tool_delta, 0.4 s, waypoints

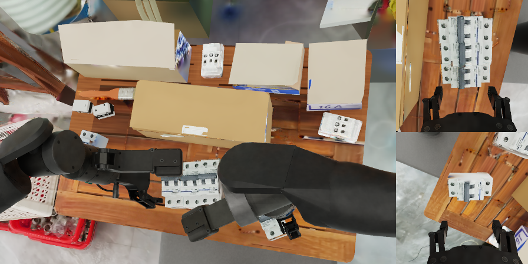R -58 727 61, 0 100 1, -35 -1 94, 71. L -293 766 118, 25 97 -1, -2 -1 -100, 72. Camera 866, -26 93 25, 96 27 0

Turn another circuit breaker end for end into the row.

R516507510500500501501 L368446442497481521501
